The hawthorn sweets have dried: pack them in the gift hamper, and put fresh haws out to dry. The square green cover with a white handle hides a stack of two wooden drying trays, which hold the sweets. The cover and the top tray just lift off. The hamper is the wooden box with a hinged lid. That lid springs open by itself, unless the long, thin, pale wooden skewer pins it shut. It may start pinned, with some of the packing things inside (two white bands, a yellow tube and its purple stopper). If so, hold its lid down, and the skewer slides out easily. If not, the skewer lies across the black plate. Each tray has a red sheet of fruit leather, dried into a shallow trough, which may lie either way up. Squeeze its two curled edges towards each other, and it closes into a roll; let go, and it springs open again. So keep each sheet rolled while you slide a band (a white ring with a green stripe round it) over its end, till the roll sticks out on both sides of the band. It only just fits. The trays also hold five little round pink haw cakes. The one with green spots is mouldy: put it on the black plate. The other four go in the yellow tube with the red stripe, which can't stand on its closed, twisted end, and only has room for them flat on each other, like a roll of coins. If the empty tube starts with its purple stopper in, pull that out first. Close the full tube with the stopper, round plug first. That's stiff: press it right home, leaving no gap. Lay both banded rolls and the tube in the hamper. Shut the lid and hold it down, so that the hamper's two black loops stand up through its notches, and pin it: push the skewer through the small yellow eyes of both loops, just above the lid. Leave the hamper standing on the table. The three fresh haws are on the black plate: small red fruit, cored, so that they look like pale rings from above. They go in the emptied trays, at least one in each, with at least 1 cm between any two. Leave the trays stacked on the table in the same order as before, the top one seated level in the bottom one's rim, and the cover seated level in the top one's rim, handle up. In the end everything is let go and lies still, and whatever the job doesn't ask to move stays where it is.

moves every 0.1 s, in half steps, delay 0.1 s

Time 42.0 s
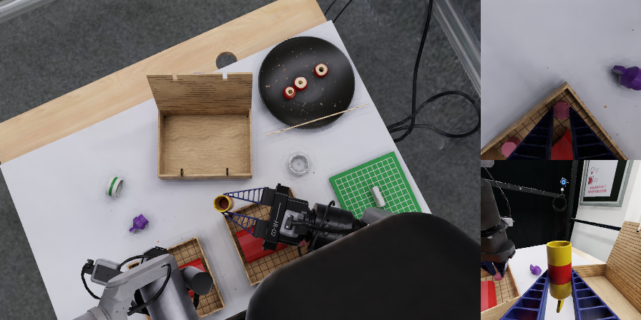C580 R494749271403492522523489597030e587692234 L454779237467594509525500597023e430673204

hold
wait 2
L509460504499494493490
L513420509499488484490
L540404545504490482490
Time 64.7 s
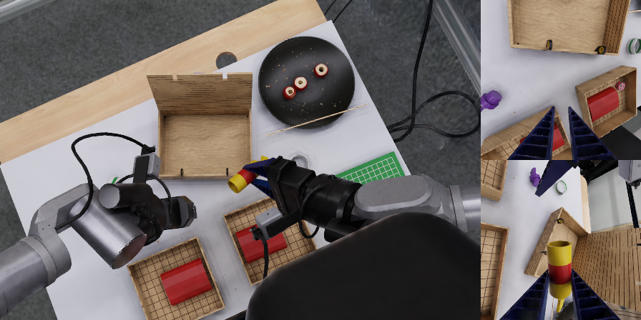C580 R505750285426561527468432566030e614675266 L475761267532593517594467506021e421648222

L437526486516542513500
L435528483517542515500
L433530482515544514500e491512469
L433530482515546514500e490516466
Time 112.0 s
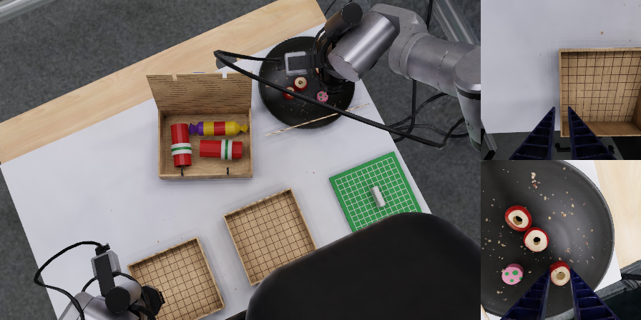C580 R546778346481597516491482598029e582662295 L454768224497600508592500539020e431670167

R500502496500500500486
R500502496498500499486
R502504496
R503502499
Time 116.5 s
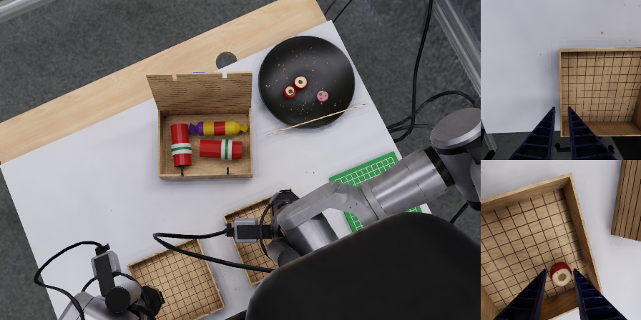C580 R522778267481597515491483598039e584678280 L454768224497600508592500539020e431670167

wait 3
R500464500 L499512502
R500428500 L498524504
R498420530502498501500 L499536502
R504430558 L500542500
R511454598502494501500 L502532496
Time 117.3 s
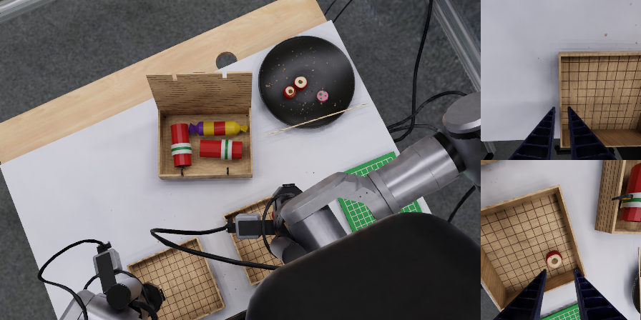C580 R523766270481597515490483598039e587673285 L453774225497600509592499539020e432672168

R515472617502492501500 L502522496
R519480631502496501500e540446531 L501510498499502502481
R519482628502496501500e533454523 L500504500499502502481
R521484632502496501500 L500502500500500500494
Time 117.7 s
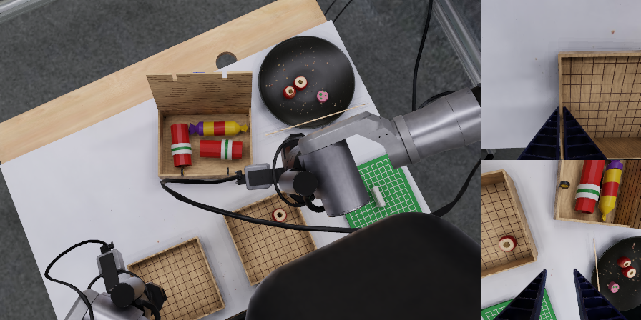C580 R527760293480597513485484597039e594661294 L453777225496600508592500539005e434674169

R521482632503494499500
R522482634503496499500
R519482631502496501500
R521490627504496500500
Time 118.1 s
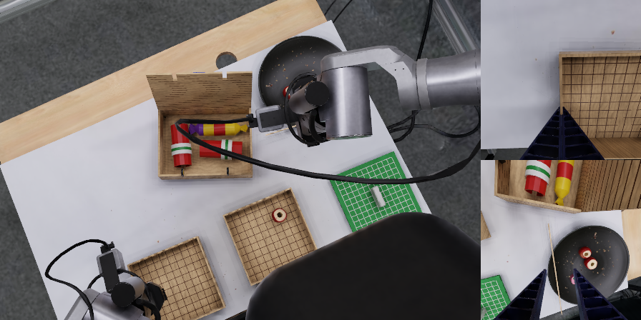C580 R531757318479597512479484596039e596653298 L453777225496600508592500539003e434674169

R520498617503496499500
R513536576e471530495
R505568543502498501500e464554482
R505574507
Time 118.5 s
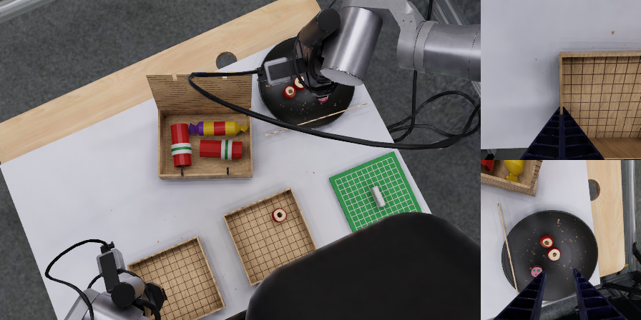C580 R534761338479597512475482595039e592653299 L453777225496600508592500539003e434674169

R504556504500500500500
R500530500
R501510498
hold
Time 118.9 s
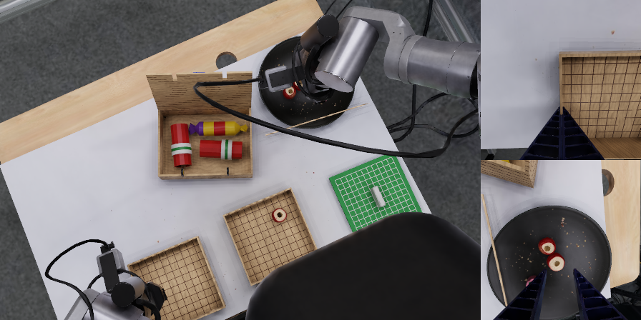C580 R535770339479597512474482595039e587660296 L453777225496600508592500539003e434674169

hold
hold
L503460499
L503420499
L523420516
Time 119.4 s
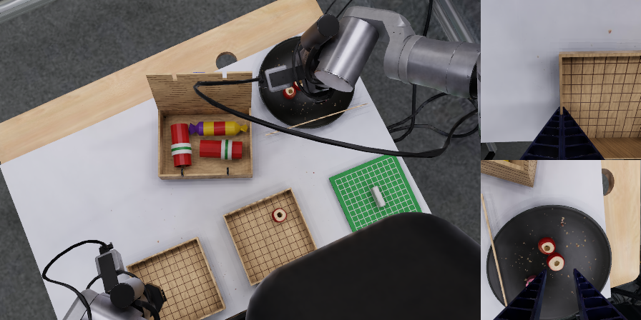C580 R535770339479597512474482595039e587660296 L453772224496600507592501539003e433673169

L546438525
L571468540
L584494547
L592504548
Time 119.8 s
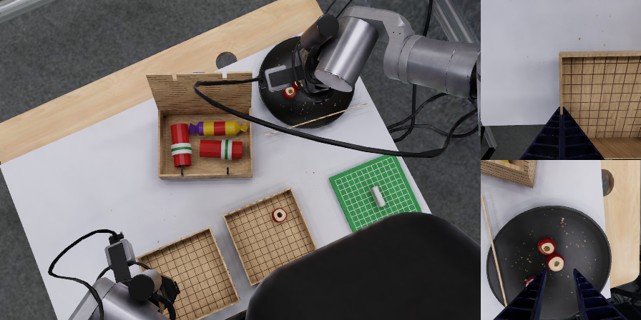C580 R534770339478597512474482595039e587660296 L463762230496600508592501539003e434675173

L587504546
L587504546e567550554
L587506546e571544556
L587506546
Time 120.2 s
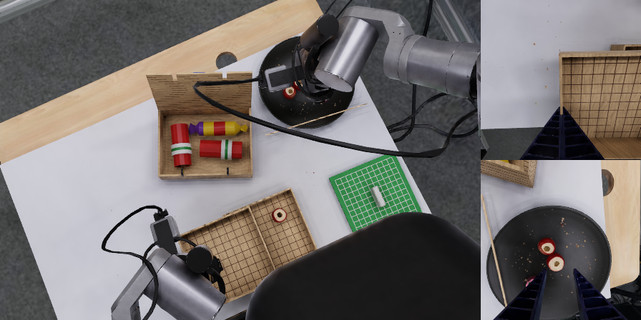C580 R534770339478597512474482595039e587660296 L482763240496600508592500539003e447686184

L587504546
L575508538
L561510530
L530512515
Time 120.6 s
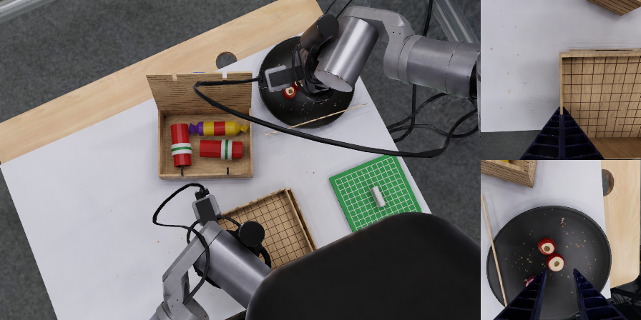C580 R534770339479597512474483595039e587660296 L498764249497600508592500539003e459691195

L511512505e495496520
L498510499e487494513
L497502501
hold
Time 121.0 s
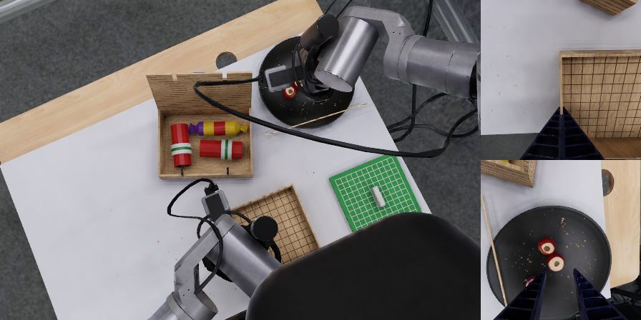C580 R534770339479597512474483595039e587660296 L501766250496600508592500539003e460691199

hold
L501504498
L499506497
L499510497
L499512497
L499512497e487494513
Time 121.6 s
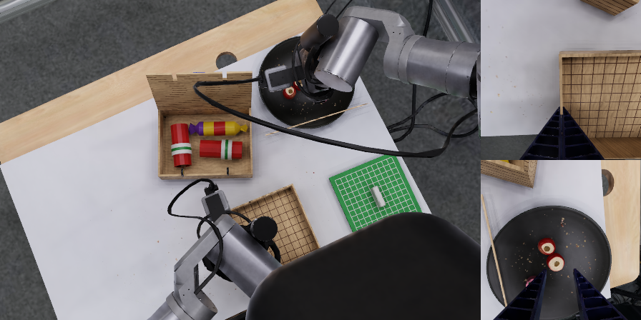C580 R534770339479597512474483595039e587660296 L501767250497600508592500539003e460691199

L501508498e485494517
L497502501499502502514
L500500500500502500514
L500502500500500500510
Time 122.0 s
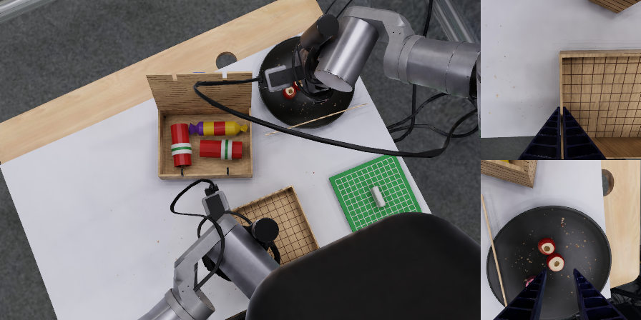C580 R534770339479597512474483595039e587660296 L501768250496600508592500539011e458691201

hold
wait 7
R501512498 L501464498
R499524497 L501430498
R502534496 L499428506
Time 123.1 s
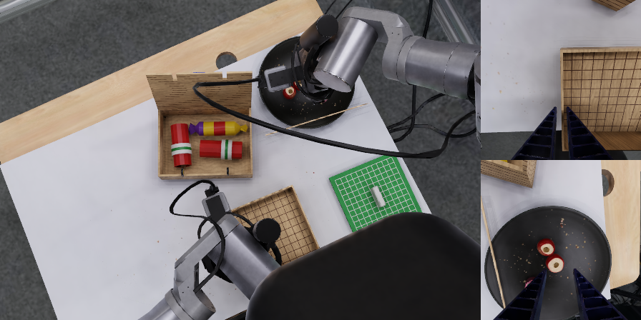C580 R534772339478597512474482595039e586661296 L501764249496600507592501539016e458690201

R503538499 L496444507
R504530500 L497472505e479488523
R504520500 L498490504e474486525
R504510502500502500475 L495498502
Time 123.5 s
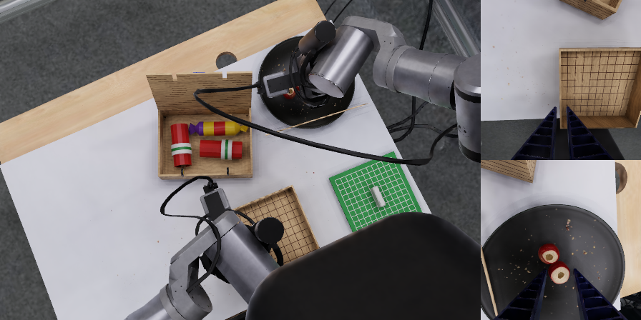C580 R534778338479597512473483595039e582665294 L501755250497600508592500540016e455689204

R500504500500502500475
R500500500500500500485
R500500500500500500485
R500500500500500500485
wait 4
R500462500 L469500487504510500500
R500426500 L440498472509518500500
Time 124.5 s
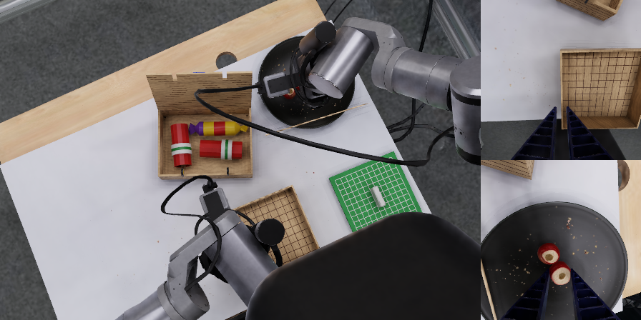C580 R535778338479597512474483595029e582664294 L500754250497600509593500537016e452687204

R496398500 L413498454511520501500
R492388489 L406496451513524500500
R479418456 L398498449514526503500
R469454424 L401496448515526501500
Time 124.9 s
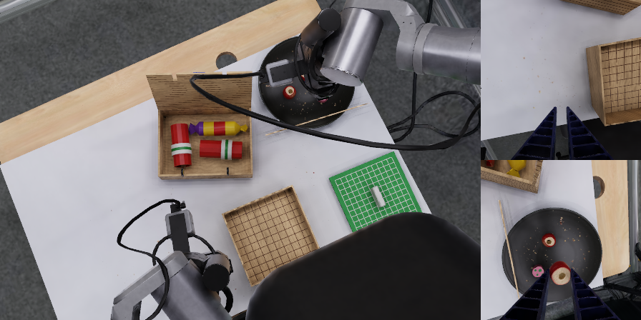C580 R534758337479597512475483595029e593654298 L481754242498598519598498521016e434677189

R463488390 L407498449513524502500
R463502381e506530483 L411498455511522501500
R460508370e495544479 L434498467509516500500
R457506371 L448498474505510503500
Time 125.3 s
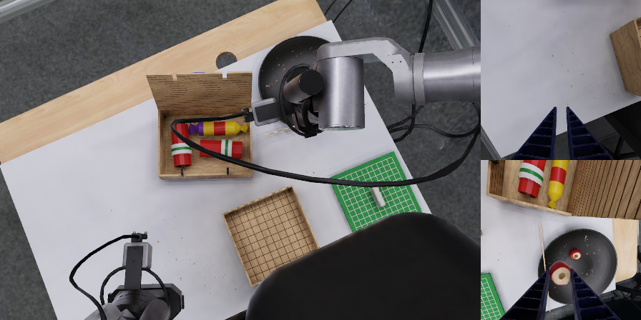C580 R527755316480597513475482595029e595655297 L463753232502596528600497503016e420658174

R460506375 L477500488504506502500
R461508373 L490500497
R461508373
R463508374
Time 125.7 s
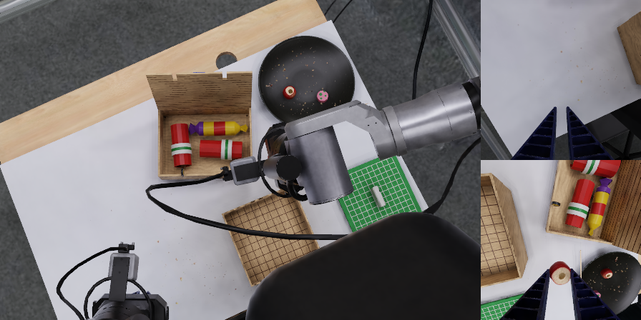C580 R518756291479597513475482595029e589665292 L458753230503595530600498499016e417652171

R464508375
R464508379e450562444
R473530406e463554444
R484550434
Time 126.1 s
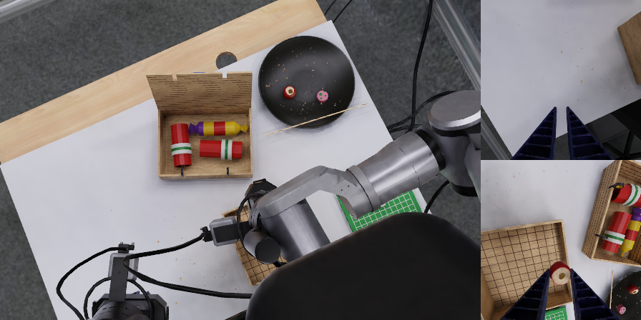C580 R510758266478597512474482595029e579676284 L458753230502595530600498499016e417652171

R498552472
R503546490
R505532503
R503518499
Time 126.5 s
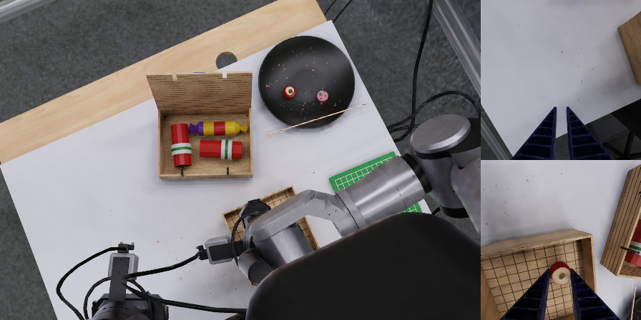C580 R509768261479597512474483595029e576680278 L458753230502595530600498499016e417652171

R501508498500500500514
R501504498500500500510
R501502498500500500507
hold
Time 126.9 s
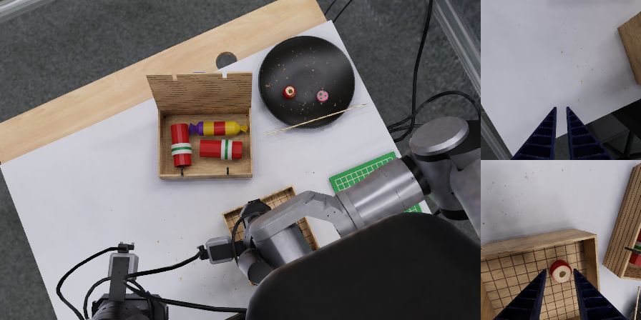C580 R509769261479597512474482595039e576681277 L458753230502595530600498499016e417652171

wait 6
R500460500498506499500
R502420501496512500500
R504416542494518504500
R515434577493522501500
